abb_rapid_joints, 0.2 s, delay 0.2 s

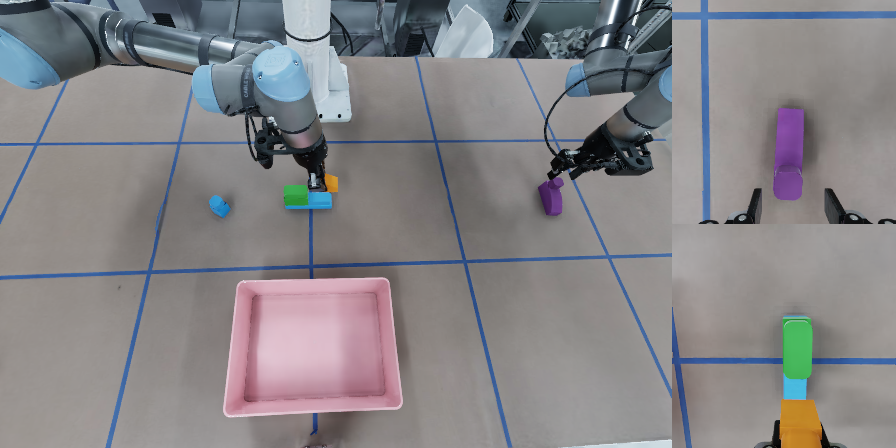R joints 29 -43 87 -81 113 164, 423 23 112, 0 21 -98, -100 2 0, 31. L joints -60 -77 -95 -127 -128 -40, 398 681 79, 0 0 -100, -2 -100 0, 59. Camera 807 6 707, -41 7 -91, 6 100 5
T_ROB_R: MoveAbsJ [28.5,-43.0,86.8,-80.6,112.6,164.3], vmax, fine, tool0;
T_ROB_R: g_MoveTo 31.4;
T_ROB_L: MoveAbsJ [-59.5,-77.2,-95.5,-126.7,-128.0,-40.1], vmax, fine, tool0;
T_ROB_L: g_MoveTo 59.2;

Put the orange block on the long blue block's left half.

T_ROB_R: MoveAbsJ [27.7,-44.3,83.9,-76.5,112.0,164.8], vmax, fine, tool0;
T_ROB_R: g_MoveTo 0.4;
T_ROB_L: g_MoveTo 59.6;
